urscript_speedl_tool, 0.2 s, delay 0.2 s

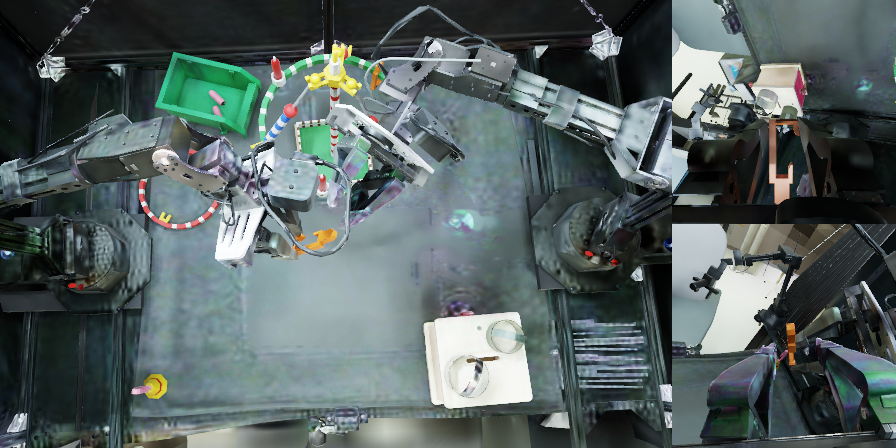R 15 637 161, -49 14 -86, -74 -58 33, 32. L -53 687 122, 55 76 -34, 19 28 94, 26. Camera 1052, 0 98 21, 100 0 0

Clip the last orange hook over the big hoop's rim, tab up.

speedl(in_tool([0.000, 0.001, 0.042, 0.00, -0.01, -0.01]), a=5) # right
rq_move(113) # right
speedl(in_tool([0.000, 0.000, 0.000, 0.00, 0.00, 0.00]), a=5) # left
rq_move(255) # left
